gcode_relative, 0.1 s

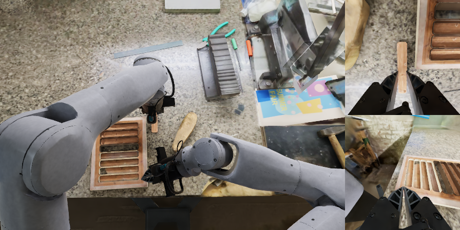R 225 47 36, -16 77 -62, 98 20 0, 0. L 452 20 13, 0 0 -100, -3 100 0, 17. Camera 159 -37 787, 34 -1 -94, -3 -100 0

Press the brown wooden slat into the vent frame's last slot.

T2 G91 G1 X1.0 Y0.7 Z0.0 A0.1 B-0.2 C0.0 S10.0
